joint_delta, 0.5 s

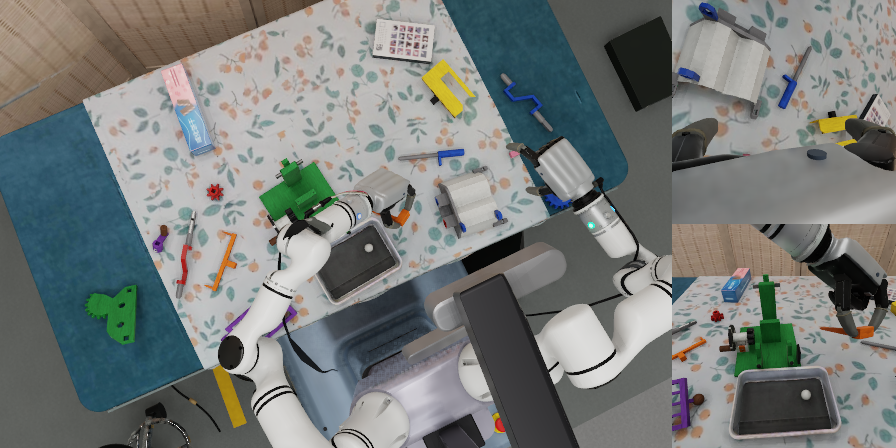R joints 5 -62 0 -92 -96 89 1, 308 -375 201, 40 43 -81, 85 14 50, 99, tips -9 40 130, -9 156 138, -17 87 82, -34 86 77, -53 91 74. L joints -67 -110 -79 -70 -82 50 -174, 326 -115 163, -63 -13 -77, 48 -84 -25, 31, tips -5 68 134, -4 123 142, 7 85 85, 25 87 81, 44 93 78. Camera 255 77 1385, 10 -5 -99, -44 -90 0

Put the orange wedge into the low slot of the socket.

R604352539553449486333433t498528501i499470500 L497497522488712410070482t500499500
